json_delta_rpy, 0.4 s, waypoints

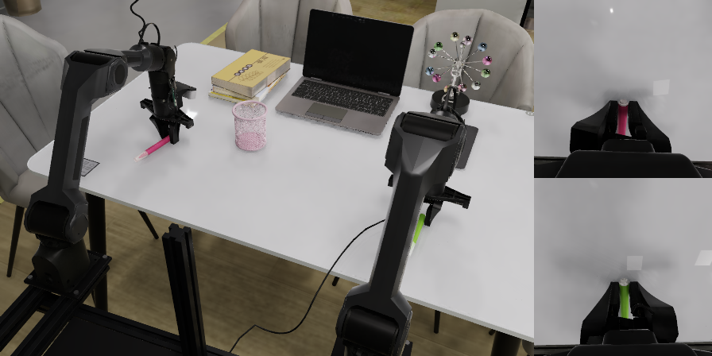R 388 -307 14, -7 0 -100, -6 -100 0, 13. L 440 335 12, 1 0 -100, -23 -97 -1, 13. Camera -497 -337 789, 71 31 -63, 39 -92 0

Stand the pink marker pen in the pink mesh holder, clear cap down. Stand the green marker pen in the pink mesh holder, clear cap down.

{"right": {"position": {"x": -11.0, "y": 8.2, "z": 57.7}, "rotation": {"roll": -0.3, "pitch": -7.2, "yaw": 1.1}, "grip": 0.07}, "left": {"position": {"x": -12.2, "y": -12.0, "z": 60.5}, "rotation": {"roll": 0.0, "pitch": -5.9, "yaw": -0.6}, "grip": 0.06}}
